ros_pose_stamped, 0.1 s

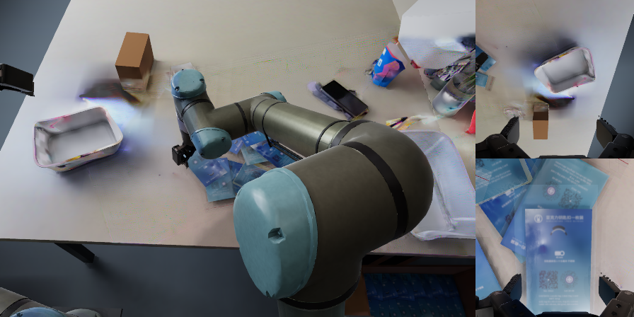R 493 75 29, 0 -2 -100, -65 76 -2, 88. L 373 374 431, 50 2 -87, -1 100 1, 88. Camera 5 -3 858, 51 -4 -86, 2 -100 6
right_pose: {position: {x: 0.4925, y: 0.0755, z: 0.0292}, orientation: {x: 0.347, y: -0.938, z: 0.010, w: 0.004}}
right_gripper: {position: 0.0876}
left_pose: {position: {x: 0.3727, y: 0.3739, z: 0.4306}, orientation: {x: -0.004, y: 0.966, z: 0.007, w: 0.258}}
left_gripper: {position: 0.0876}

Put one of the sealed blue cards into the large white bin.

right_pose: {position: {x: 0.4922, y: 0.0736, z: 0.0147}, orientation: {x: 0.347, y: -0.938, z: 0.011, w: 0.006}}
